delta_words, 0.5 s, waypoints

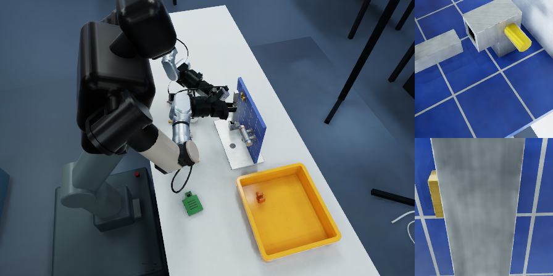R 110 924 837, 92 30 26, 27 2 -96, 16. L 51 989 943, 78 31 -54, -1 87 49, 40. Camera 1114, 0 81 59, 100 0 0

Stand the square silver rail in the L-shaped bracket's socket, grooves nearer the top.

R left 3 down 6 away 1 tipaway 0 close 16 L right 0 tipaway 0 open 1
